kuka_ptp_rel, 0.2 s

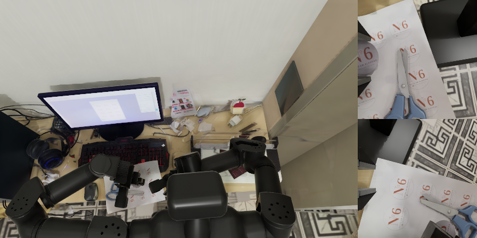R joints -58 -16 90 -126 -37 74 24, 187 117 54, -17 40 -90, 92 40 0, 27. L joints -80 81 -105 -133 -37 -43 -60, 224 252 89, -1 -9 -100, 18 98 -9, 50. Camera 28 35 1166, 44 -1 -90, -6 -100 -2

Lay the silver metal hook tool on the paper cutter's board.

R: PTP_REL {A1 -9.29, A2 1.25, A3 6.18, A4 -1.53, A5 -9.79, A6 4.23, A7 -4.95}
R: GRIP(28.0)
L: GRIP(39.3)
